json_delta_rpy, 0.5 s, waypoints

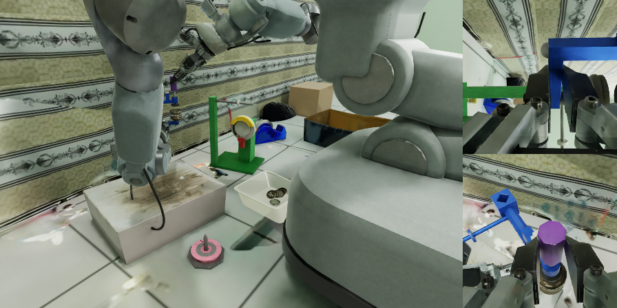R 469 196 384, 66 38 -65, 50 -87 0, 20. L 484 225 253, 71 -71 0, 0 0 100, 10. Camera -261 684 518, 64 -65 -40, -71 -70 0

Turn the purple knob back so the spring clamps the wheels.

{"right": {"position": {"x": 1.4, "y": 0.1, "z": 9.7}, "rotation": {"roll": 0.2, "pitch": 0.0, "yaw": 10.2}, "grip": 0.06}, "left": {"position": {"x": -0.3, "y": 0.9, "z": -1.7}, "rotation": {"roll": 0.2, "pitch": 0.1, "yaw": 0.1}, "grip": 0.00}}
